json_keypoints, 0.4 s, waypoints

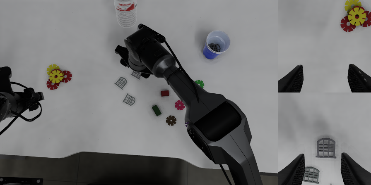R 390 2 48, 7 5 -100, -45 -89 -8, 44. L 240 295 143, 23 10 -97, 36 -93 -1, 57. Camera 104 -22 874, 24 2 -97, 7 -100 0
{"right": {"points": [382.0, -4.8, 167.2, 404.5, 30.0, 50.2, 376.1, -26.6, 45.2]}, "left": {"points": [212.3, 282.2, 259.1, 253.8, 259.0, 142.4, 226.1, 330.4, 143.5]}}

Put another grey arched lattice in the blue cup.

{"right": {"points": [389.6, 1.6, 126.4, 406.1, 30.9, 6.9, 377.3, -25.9, 5.9]}, "left": {"points": [212.0, 282.2, 259.1, 253.6, 258.9, 142.5, 226.0, 330.4, 143.6]}}
